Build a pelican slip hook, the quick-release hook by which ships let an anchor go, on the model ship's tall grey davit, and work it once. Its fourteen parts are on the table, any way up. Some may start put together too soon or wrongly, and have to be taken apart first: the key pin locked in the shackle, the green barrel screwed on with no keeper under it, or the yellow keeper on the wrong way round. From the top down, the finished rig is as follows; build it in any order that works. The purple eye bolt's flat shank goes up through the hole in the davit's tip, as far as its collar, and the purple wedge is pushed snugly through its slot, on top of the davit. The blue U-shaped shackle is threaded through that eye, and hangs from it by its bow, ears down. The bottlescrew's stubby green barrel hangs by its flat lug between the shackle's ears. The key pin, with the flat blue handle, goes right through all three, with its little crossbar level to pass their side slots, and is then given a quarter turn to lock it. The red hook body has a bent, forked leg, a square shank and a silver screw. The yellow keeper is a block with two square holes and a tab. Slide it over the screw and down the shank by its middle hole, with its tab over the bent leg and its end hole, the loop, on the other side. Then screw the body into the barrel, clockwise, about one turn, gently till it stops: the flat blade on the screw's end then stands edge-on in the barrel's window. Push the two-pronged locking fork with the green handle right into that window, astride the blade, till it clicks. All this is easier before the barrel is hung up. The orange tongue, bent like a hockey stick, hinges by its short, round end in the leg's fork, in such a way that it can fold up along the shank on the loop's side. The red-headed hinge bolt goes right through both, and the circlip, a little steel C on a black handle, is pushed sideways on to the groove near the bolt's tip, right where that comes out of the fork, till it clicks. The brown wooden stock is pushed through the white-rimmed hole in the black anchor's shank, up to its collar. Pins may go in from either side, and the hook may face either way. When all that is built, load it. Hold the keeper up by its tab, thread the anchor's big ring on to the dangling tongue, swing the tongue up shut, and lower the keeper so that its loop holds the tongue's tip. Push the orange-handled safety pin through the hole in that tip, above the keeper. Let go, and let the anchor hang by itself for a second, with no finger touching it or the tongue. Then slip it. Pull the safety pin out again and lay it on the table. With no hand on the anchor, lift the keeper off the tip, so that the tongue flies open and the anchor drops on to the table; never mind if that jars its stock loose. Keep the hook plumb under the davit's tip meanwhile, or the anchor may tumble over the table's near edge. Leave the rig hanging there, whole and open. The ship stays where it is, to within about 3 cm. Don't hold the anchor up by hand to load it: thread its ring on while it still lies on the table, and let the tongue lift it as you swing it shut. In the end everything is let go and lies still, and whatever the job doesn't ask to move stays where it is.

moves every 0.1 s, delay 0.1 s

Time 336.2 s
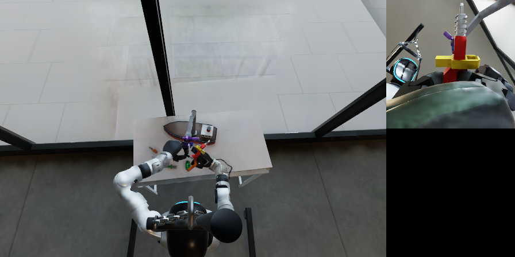C565 R502728325474404492435512575016e532730278 L488732326566573481544484588009e432689287

hold
L501501499
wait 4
L501501499
L502501499499500499496
L502502499
L501502499
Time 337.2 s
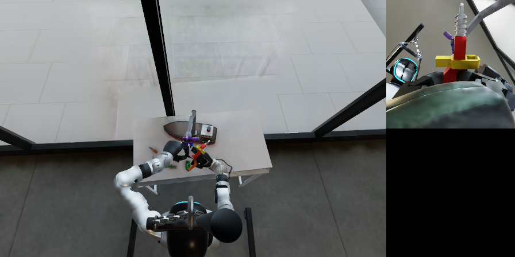C565 R502728325474404492435512575016e532730278 L489733325566572480545484588008e433689287

L503501499
L505500498
L504499499
L503496499
L503494500
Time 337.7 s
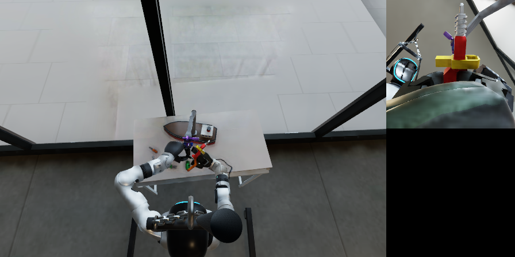C565 R502728325474404492435512575016e532730278 L490733325566572479544485588008e433689288

L504494499
L505496499
L507496499
L508497499
L508497499
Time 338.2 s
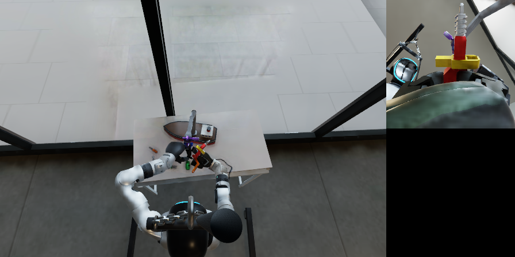C565 R503728325474404492435512575016e532730278 L492732324566572479544486589008e434689288

L507497499
L506497500
L505497500
L505497500
L505496500
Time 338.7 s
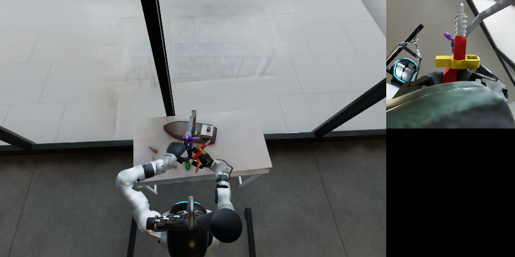C565 R503728325473404492435512575016e532731278 L493733324566573480543486589008e435689289

L504496500
L504496500
L505496499
L504496500
L503497500
L503497499
L503497499
L502498500
L500498501
L500498501
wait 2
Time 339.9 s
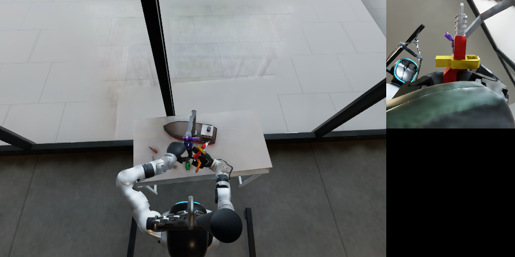C565 R503728325474404492435511575016e532730278 L493732324566573480543485589008e435689289

hold
L498500501
L496500501
L494501501
L493502502
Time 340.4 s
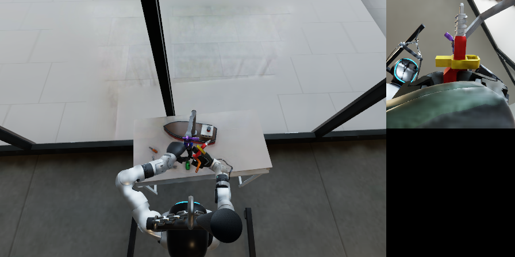C565 R503728325474404492435511575016e532730278 L493732324567571478545484588008e434689288

L492502504
L493503504500498502496
L492504504500497503496
L492504504500497503496
L493504504500497503496
